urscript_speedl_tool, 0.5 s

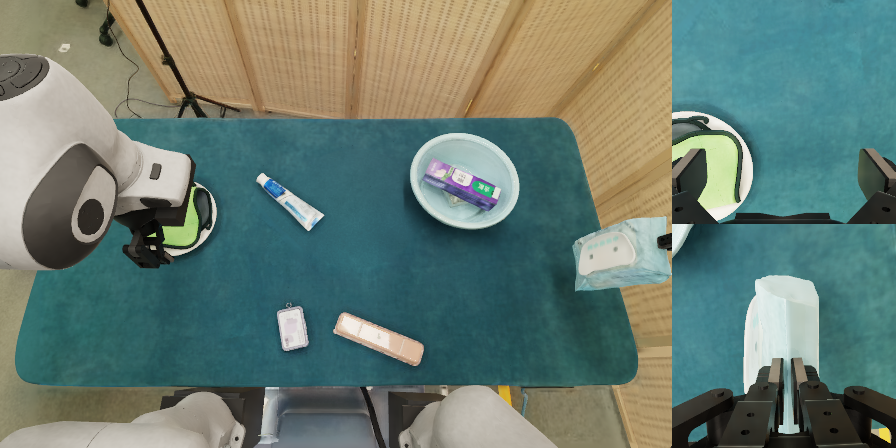R 552 557 192, -19 98 4, 96 20 -19, 5. L -264 552 204, 0 100 -3, -2 -3 -100, 85. Camera 853, 0 93 37, 100 0 0

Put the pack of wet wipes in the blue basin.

speedl(in_tool([0.000, -0.031, -0.034, 0.02, 0.00, 0.00]), a=5) # right
rq_move(254) # right
speedl(in_tool([0.000, 0.000, 0.000, 0.00, 0.00, 0.00]), a=5) # left
rq_move(0) # left
